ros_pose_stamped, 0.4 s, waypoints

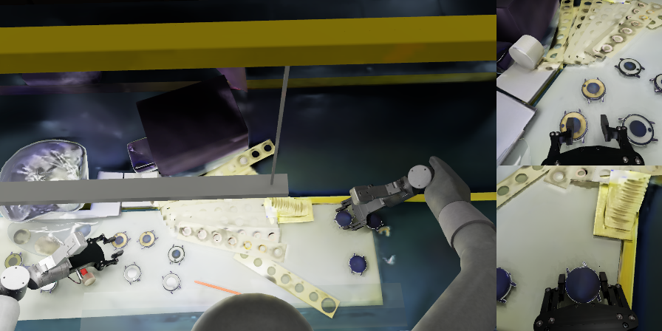R 400 -280 31, -17 68 -72, 97 24 0, 48. L 342 377 52, 44 -70 -56, -85 -52 -1, 39. Camera 79 12 1181, 40 -2 -92, -5 -100 0
right_pose: {position: {x: 0.3999, y: -0.2804, z: 0.0309}, orientation: {x: -0.573, y: -0.728, z: -0.232, w: 0.296}}
right_gripper: {position: 0.0478}
left_pose: {position: {x: 0.3421, y: 0.3769, z: 0.0517}, orientation: {x: 0.769, y: -0.433, z: 0.413, w: 0.226}}
left_gripper: {position: 0.0389}

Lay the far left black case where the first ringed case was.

right_pose: {position: {x: 0.3815, y: -0.2708, z: 0.0411}, orientation: {x: -0.573, y: -0.728, z: -0.231, w: 0.297}}
right_gripper: {position: 0.0414}
left_pose: {position: {x: 0.3191, y: 0.3232, z: 0.0498}, orientation: {x: 0.738, y: -0.506, z: 0.378, w: 0.240}}
left_gripper: {position: 0.0224}
